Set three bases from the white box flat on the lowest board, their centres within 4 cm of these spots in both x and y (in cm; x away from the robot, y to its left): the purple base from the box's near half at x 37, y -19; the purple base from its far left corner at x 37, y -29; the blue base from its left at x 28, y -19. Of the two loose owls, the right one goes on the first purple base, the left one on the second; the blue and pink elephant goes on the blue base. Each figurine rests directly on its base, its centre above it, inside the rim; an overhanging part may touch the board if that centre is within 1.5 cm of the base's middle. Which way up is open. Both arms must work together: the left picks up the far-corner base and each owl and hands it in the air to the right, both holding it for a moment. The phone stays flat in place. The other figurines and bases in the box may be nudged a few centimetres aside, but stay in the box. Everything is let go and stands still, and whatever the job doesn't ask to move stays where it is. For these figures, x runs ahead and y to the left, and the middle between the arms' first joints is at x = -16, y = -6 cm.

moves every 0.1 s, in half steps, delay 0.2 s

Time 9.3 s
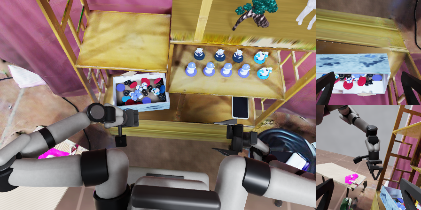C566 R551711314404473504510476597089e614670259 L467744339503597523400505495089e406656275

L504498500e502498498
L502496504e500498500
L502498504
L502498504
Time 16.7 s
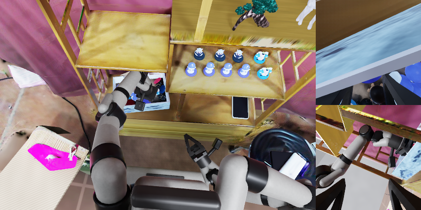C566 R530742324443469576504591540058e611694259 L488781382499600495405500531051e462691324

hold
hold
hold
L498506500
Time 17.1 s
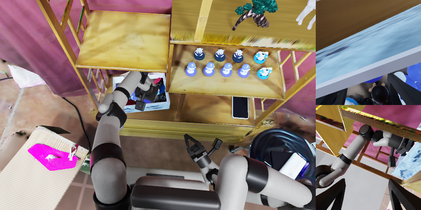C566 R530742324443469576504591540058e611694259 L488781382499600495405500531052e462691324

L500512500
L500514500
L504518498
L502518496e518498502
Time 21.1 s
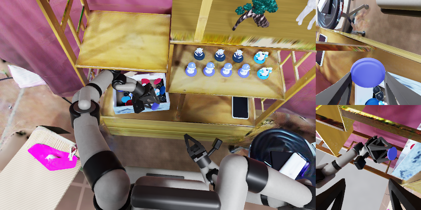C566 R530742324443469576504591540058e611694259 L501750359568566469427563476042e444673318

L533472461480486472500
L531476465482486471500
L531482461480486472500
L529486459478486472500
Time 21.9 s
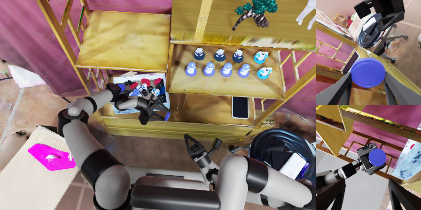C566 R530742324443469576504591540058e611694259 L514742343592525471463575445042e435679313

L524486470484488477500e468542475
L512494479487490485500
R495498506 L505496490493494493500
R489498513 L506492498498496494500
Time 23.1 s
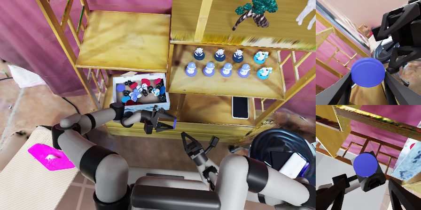C566 R527742327444471577504592538058e611696261 L520739336598503479483571431042e428689307

R499496506 L502492502e494508495
R499496506 L500494500
R499496506 L500496498
L500494502
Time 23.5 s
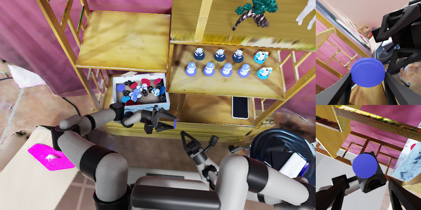C566 R527742327444470577504592539058e610697261 L520739335598502478484570431042e427691307

L500496502
hold
hold
hold
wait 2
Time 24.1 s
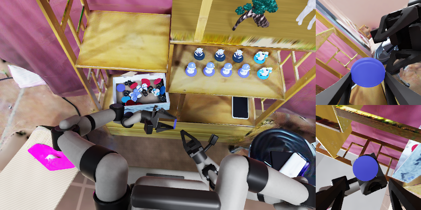C566 R527742328443470577504592539058e610697261 L520739336598501479484570431042e427690307

hold
R495496506
R487490515
R482486522
R480484524
R483486517
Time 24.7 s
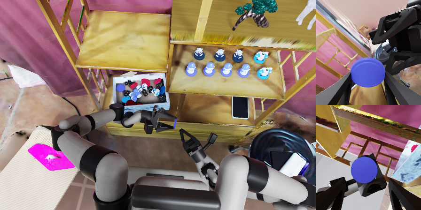C566 R524740331443470577505592539058e610698263 L520739336598501479484570431042e427690307

R487490513
R489492513
R491492513
R493494511
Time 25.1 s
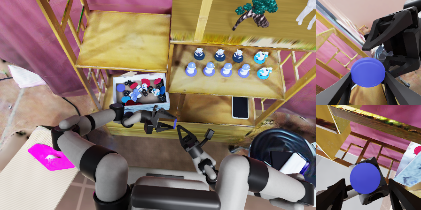C566 R522739334443470577505592539058e609699264 L520739336598501479484570431042e427690307

R495496506
R495498506
R495498508
R493496509
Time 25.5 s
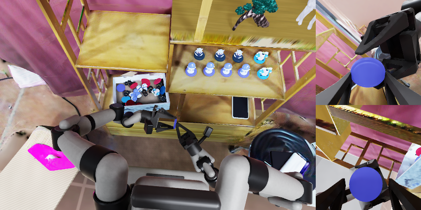C566 R521738335443470577504592539058e608700265 L520739336598501479484570431042e427690307

R496498504500502500495
R498498502500502500495
R500500500500502500492
R502502500500502500492
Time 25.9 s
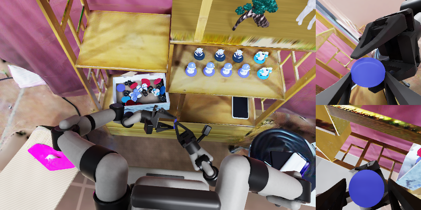C566 R519737337443470577504592539053e608700266 L520739336598501479484570431042e427690307

R504502500500502500492
R504500500500500500492
R502500500500500500492
R502502500500500500492
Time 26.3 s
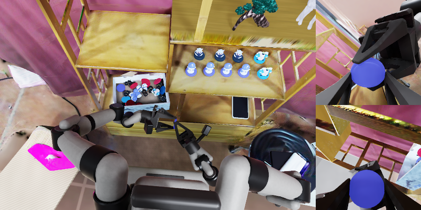C566 R519737337443470577504592539042e608700266 L520739336598501479484570431042e427690307

R502502500500500500495
R502500500500500500495
R500498500500500500506
R500500498
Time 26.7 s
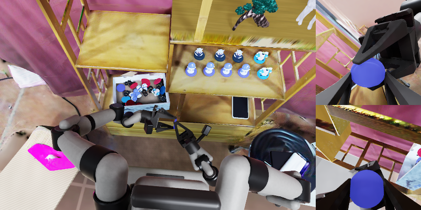C566 R519737337443470577504592539042e608700266 L520739336598501479484570431042e427690307

hold
hold
L500500500500498500514
L500500500500498500513
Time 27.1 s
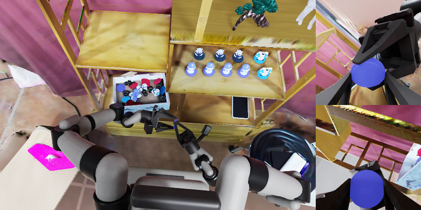C566 R519737337443470577504592539042e608700266 L520739336598501479484570431042e427690307

L500502500500500500508
hold
hold
hold
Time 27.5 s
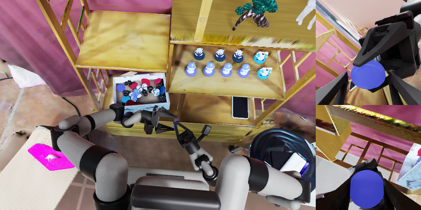C566 R519737337444469577504592540042e608700266 L520738335598501478484570431054e427690306

R506502496 L490502503
R509506489 L480502506
R518512480 L467504513501496506500
R524516472498500498500 L454508520501494512500
R532524479497498488500 L452510530502488524495
R537528491496498480500 L457510540503486532495
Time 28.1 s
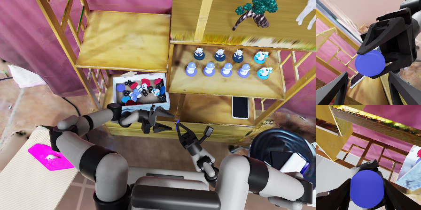C566 R523738334443469576505591541042e609698265 L515740337598503481484570430054e425687306

R543528506498498474500 L463508541503484534492
R543534512495496470500 L467506539503484534492
R544532516495496470500 L467510535503484534492
R544530518497496470500 L465508539503484534492
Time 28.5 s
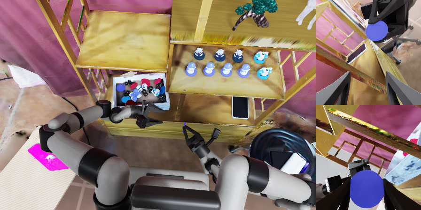C566 R531744334439480577519590539042e611692263 L507743345596527492476565428043e422678303

R546532516497496468500 L467508539501484534492
R548530520497496468500 L467508537501484534492
R548528522497496468500 L467508537503484536492
R546528522497496468500 L467508537503484536492
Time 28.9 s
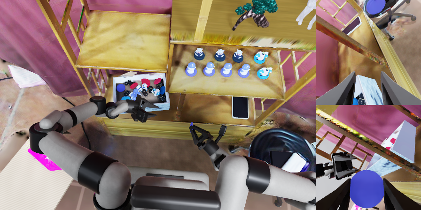C566 R540750337434495575537585538042e612685264 L500746354587550504470559425031e421669300

R546530520497496468500 L467506539501486534492e495474488
R546530520497496470500 L465508541499486534492e497480492
R546530522497498470500 L460514548499486534492
R544528522497498468500 L458518548497486534493
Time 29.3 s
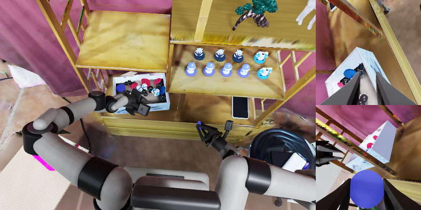C566 R550757341433512573555575537042e613680264 L491749364567572515464550422016e421662299

R527516514498498480500 L478508530498492520494
R514514521498498482500 L477508532500492520500
R512522529496496476500 L464516545496490528500
R506514528498498482500 L473510536498492520500
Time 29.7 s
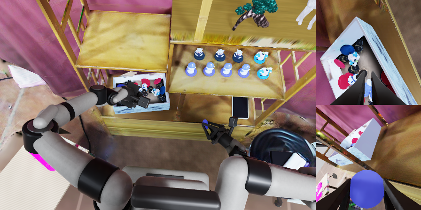C566 R556761344435523573565567537042e613679265 L485751370554582518462544419006e422660300

R493506535500496482500 L477508536500492520500
R487516539498496476500 L466516545499490530500
R489510533498496482500 L475510536498494522500
R489506537500496482500 L477506538498492522500
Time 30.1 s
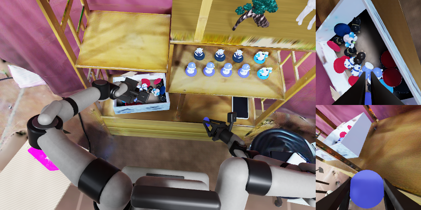C566 R557765349439535571574556537042e612679268 L477755378536591520461534415006e425660303

R493520541496496474500 L464514547497488530500
R491510535498498482500 L477508536500494522500
R485504537501496484500 L483508534500494520500
R489518541498496474500 L467516541499490530500
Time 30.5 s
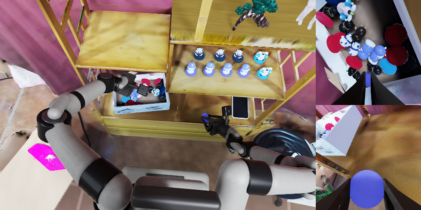C566 R556766356442543570580546538042e610680273 L471757386520596521462527412006e431661308

R488518551497496470500 L467520543499486534500
R483510556500496472500 L479520532501486534500
R486514553497496470500 L484524523501486534500
R486518551497496470500 L483526517501486534500
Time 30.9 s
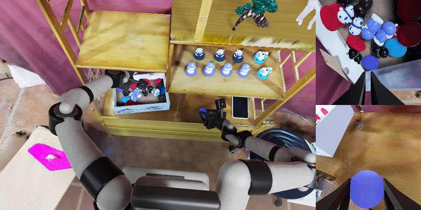C566 R556770364451555568587531539042e608682279 L464760394496597522466519408006e438663313

R484514552500496472500 L483524517501488532500
R484510544500496478500 L487524511500490526500e536532519
R487508533499496484500 L492522505500492520500e525528514
R492506527499496486500 L494522502499494512500
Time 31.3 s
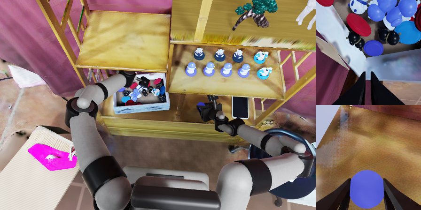C566 R554774374461565565590513541042e603684287 L459764399471593522472514405006e446668318

R494506523499498486500 L494516504499498508500
R492504521499498488500 L492514503
R492502519499498490500 L494512502498498504500
R493500517501500492500 L496510502
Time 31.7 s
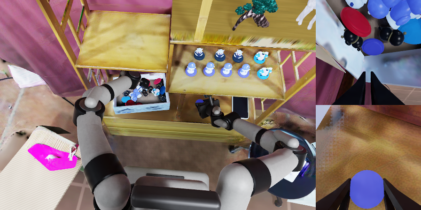C566 R553776377465568564591507542042e600685290 L458767400466592522473513405006e449671319

R495500514501500494500 L502508500500500502500
R495502512499498494500 L500508500
R497502514499498492500 L496510500
R495500514499500492500 L496512502
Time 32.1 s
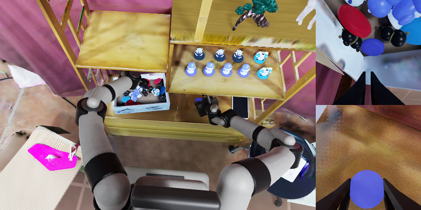C566 R553777379468570564591503542042e599686292 L457768400465591521474512404006e450672320

R495498510 L498508502
R495498506 L502502502
R498498504 L506500501
R498498504 L506500501
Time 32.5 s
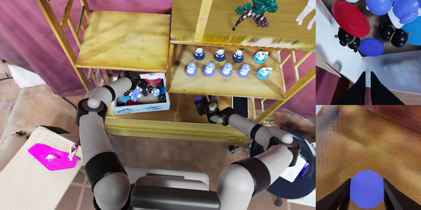C566 R553777380470571564591501542042e598686294 L456770400464591521475512404006e450673320

R496498504 L506500501
L504500502
hold
hold
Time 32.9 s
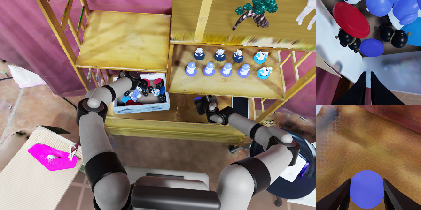C566 R552777381470571564591500542042e597686294 L456770400464591521474512404006e450673320

hold
R497512510 L496512500
R492522521 L492524501
R484526521 L486544499
R479534508 L484556499
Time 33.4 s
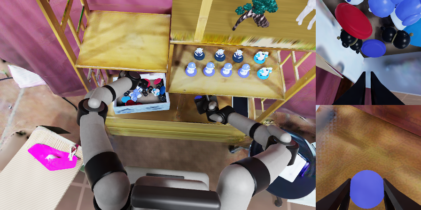C566 R553778385472570565591498541042e595688296 L455772401464591522474513404006e451676320

R486528503 L488552495
R490520501 L493544493
R494510499500498502516 L499528494
R494504497500498502516 L501518494
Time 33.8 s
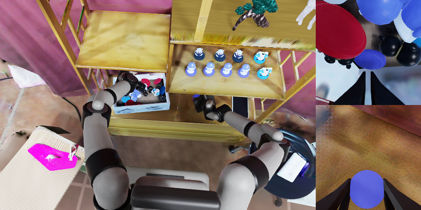C566 R552782386472571565591498542042e593691297 L452780401464591521474512404006e452681321

R496502496500498502510 L501508494
R496502498 L501504494
R499494492 L502506482
R503484486 L502504472
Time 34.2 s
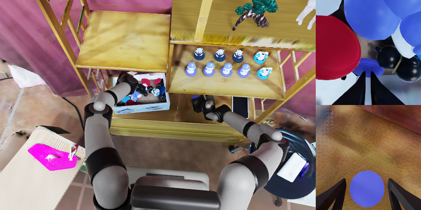C566 R551782386471571564591499542056e593691297 L453782401464591522473512404006e452682321

R508474479 L503504462
R516472475 L498504458
R517482483 L498504472
R515486485 L496504480
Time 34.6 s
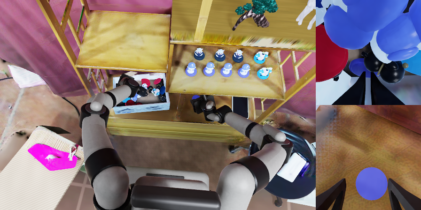C566 R551778383470571564590500543056e595689296 L454782396464591523473513405006e450680320

R508484481 L496506480
R507488485 L496506482
R507496493 L497498490
R505502494 L498492494
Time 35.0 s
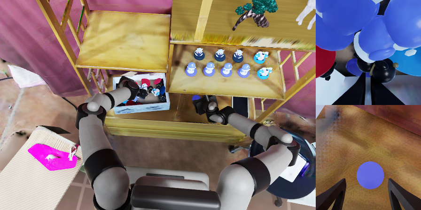C566 R553775381470570564590499543056e598686294 L454782394464591523473513405006e448679319

R501502494e496490502 L496490496
R501502494e496490504 L496494494
L498494498492498501540
R500498504 L500498500488498499540
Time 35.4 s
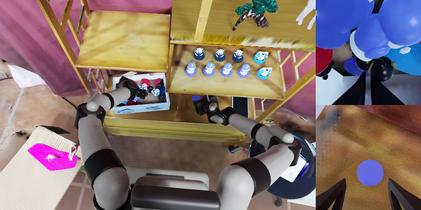C566 R553776380470571564590500543056e598684294 L453781394464591522473513404006e448679319

L501498506488498499535
L504498506486500499515
L504500504486500499505
L502500504490500501500
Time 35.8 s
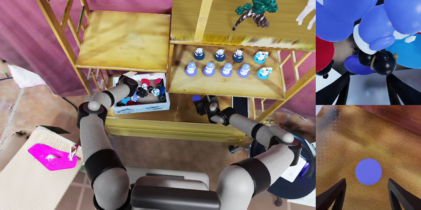C566 R554775380470571564590499543056e598684294 L454780395465593513474503404054e450679320

R498502496
L502502498
L502502496
L500502496
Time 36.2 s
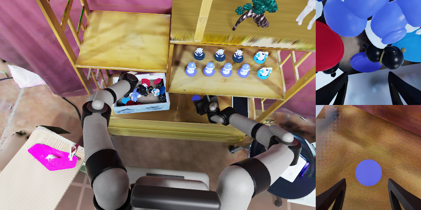C566 R553776380470571564590499543056e598684294 L454780396465593511473501404054e452679321

hold
hold
hold
hold
